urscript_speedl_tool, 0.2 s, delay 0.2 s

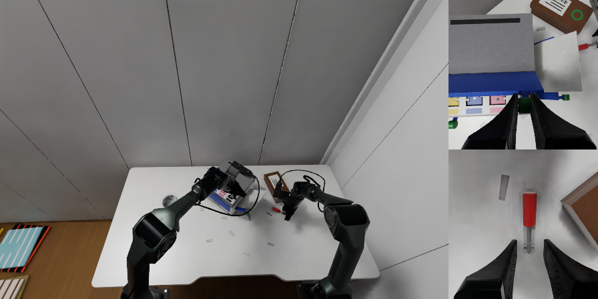R 320 944 452, -8 100 4, 39 -1 92, 30. L 56 773 477, 31 87 39, 78 0 -62, 13. Camera 985, 1 74 67, 100 -2 0

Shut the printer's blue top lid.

speedl(in_tool([0.000, 0.000, 0.000, 0.00, 0.00, 0.00]), a=5) # right
rq_move(179) # right
speedl(in_tool([-0.085, -0.001, 0.030, 0.00, 0.00, 0.00]), a=5) # left
rq_move(255) # left
